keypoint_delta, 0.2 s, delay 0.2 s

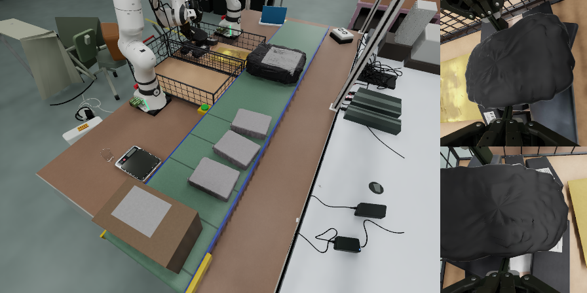R -225 714 1535, 20 92 34, 87 -1 -49, 0. L -176 683 1677, 21 87 -44, -76 43 49, 0. Camera 872, -1 80 60, 100 1 0

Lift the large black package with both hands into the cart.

R499458480501499502501499502 L509455509502499497495503501
